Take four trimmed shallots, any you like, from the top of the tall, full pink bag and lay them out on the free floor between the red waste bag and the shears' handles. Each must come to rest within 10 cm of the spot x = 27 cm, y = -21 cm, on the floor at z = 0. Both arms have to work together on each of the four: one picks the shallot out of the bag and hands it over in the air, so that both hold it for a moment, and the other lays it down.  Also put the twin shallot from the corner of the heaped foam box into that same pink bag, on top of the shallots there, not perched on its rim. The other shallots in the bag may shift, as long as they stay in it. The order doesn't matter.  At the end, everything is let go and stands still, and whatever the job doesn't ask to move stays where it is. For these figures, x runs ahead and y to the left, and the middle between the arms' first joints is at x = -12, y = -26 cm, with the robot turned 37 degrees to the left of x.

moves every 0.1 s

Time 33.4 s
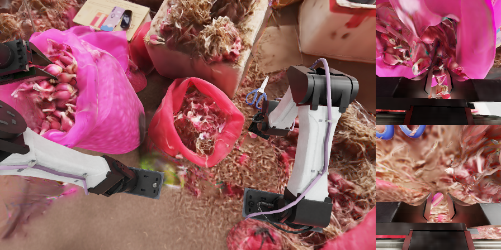C573 R568712306518594529586499449043 L392603319493598516476482595037

hold
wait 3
R500489499 L499494500
R500479499 L499489500
R500462500 L499477500502500501490
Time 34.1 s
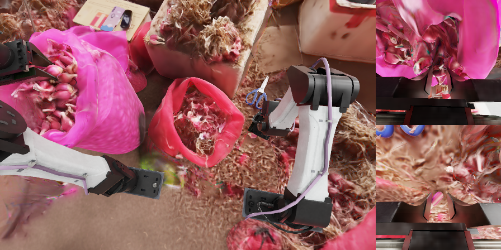C573 R567711305518594529586499449043 L393603318494599515476483596037

R501447506 L499465502505500503490
R502441510 L502462504507501504490
R502443510 L507465504507503504490
R501452502 L510470503507503503490
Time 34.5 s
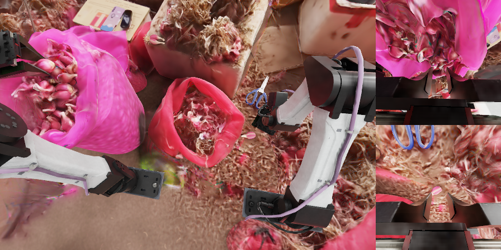C573 R568695308518593531586500449043 L394595317492598518476481595037

R499455495498499502500 L516477503506504502490
R499455492498498504500 L523482504505506501490
R499456493499497505500 L524486504505506501490
R500453495500496507500 L527491502504506499490
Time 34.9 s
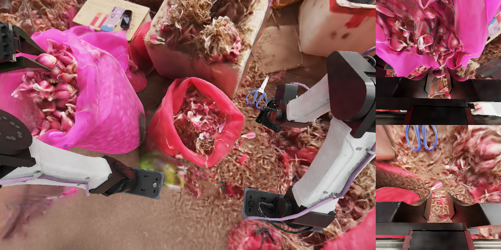C573 R568680308515593533586504450043 L401589317493597522482477596037

R499453495500495509500 L529496500502506498490
R498456493500494509500 L527497501502505498490
R496455492500493511500 L529497502502505498490
R495455490500493512500 L529496501503505498490
